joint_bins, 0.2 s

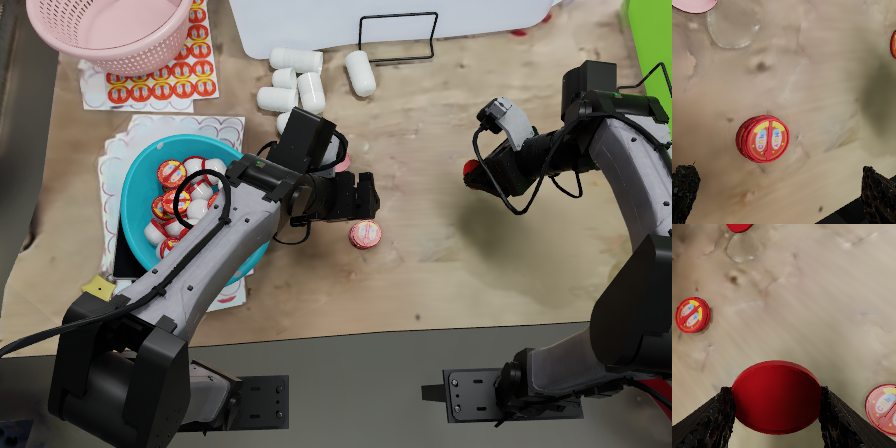R joints -10 97 72 -60 -34 -47, 332 -189 122, 18 54 -83, 65 -69 -31, 48. L joints -26 88 60 -37 20 -28, 288 20 112, 19 -48 -86, -10 -88 47, 93. Camera 14 44 815, 33 0 -94, -3 -100 -1

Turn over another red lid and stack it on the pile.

130 119 117 137 102 122 101 147 127 125 132 161 127 255
